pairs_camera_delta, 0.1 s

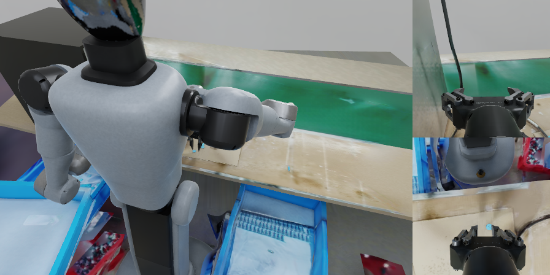R -51 55 1147, -1 73 68, -93 -26 27, 31. L -235 -215 1214, 39 -39 83, 91 29 -30, 102. Camera 862, 0 -73 -68

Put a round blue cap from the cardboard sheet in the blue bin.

R: position x=-5 y=-2 z=+18 rotation rx=+0.2 ry=+0.6 rz=-0.4 grip=+1
